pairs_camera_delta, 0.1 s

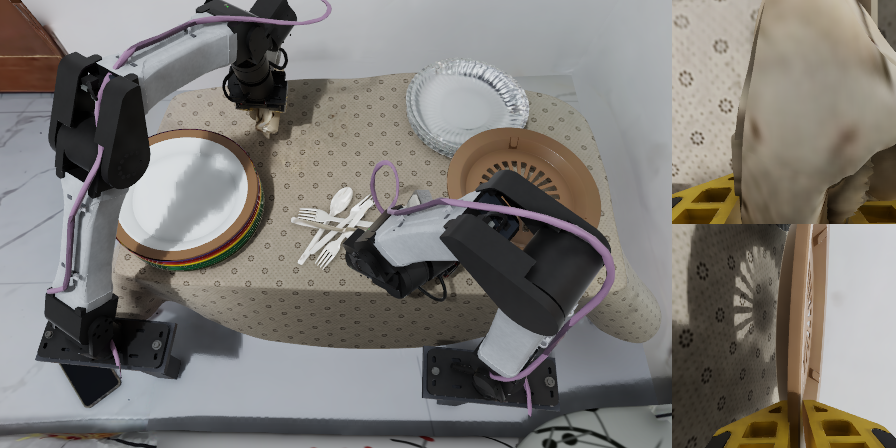R 225 8 769, 77 -40 50, 24 -55 -80, 6. L -135 -223 895, 1 19 98, 100 6 -2, 32. Camera 784, 0 -42 -91

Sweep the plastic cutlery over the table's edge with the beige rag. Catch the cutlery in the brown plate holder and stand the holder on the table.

R: position x=-35 y=+11 z=-4 rotation rx=-1.0 ry=-2.5 rz=-6.4 grip=-6 | L: position x=+13 y=+8 z=-5 rotation rx=+0.1 ry=+3.6 rz=+7.6 grip=-32
